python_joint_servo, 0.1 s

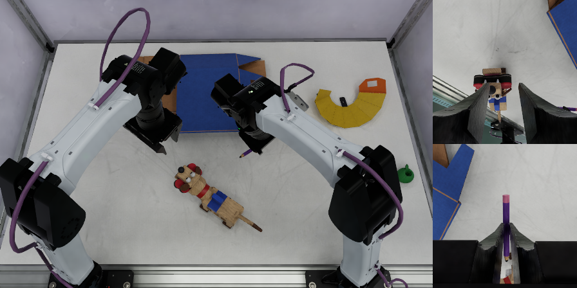R joints 38 115 101 -76 26 93, 324 -100 121, 27 -34 -90, -81 -58 -2, 7. L joints -29 108 103 -83 -7 -82, 303 123 171, 9 9 -99, 79 -61 2, 37. Camera -25 -3 869, 42 1 -91, 0 -100 -1
right.servo_j([0.671, 1.999, 1.754, -1.334, 0.451, 1.632])
right.gripper.move(0.007)
left.servo_j([-0.510, 1.878, 1.806, -1.455, -0.129, -1.424])
left.gripper.move(0.037)

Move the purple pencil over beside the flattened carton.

right.servo_j([0.616, 1.948, 1.679, -1.319, 0.439, 1.718])
right.gripper.move(0.000)
left.servo_j([-0.610, 1.872, 1.800, -1.474, -0.106, -1.548])
left.gripper.move(0.036)
